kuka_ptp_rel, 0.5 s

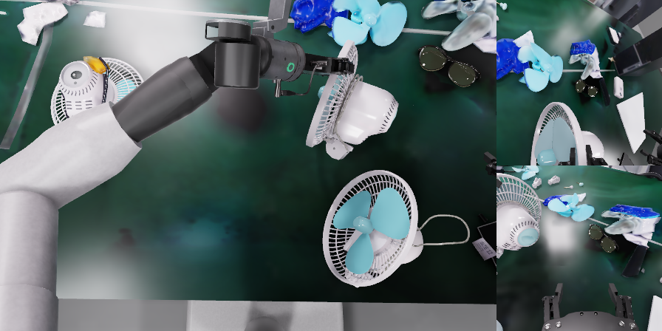R joints -22 24 47 -110 0 34 68, 371 -425 162, 76 30 -57, 38 -93 1, 70. L joints -65 17 71 -79 -126 36 35, 508 -140 200, 27 -69 -67, -34 -72 61, 16. Camera 147 -4 851, 27 4 -96, 1 -100 -4

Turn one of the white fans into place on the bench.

L: PTP_REL {A1 3.11, A2 4.58, A3 -2.69, A4 3.64, A5 0.75, A6 4.02, A7 -12.76}
L: GRIP(0.0)
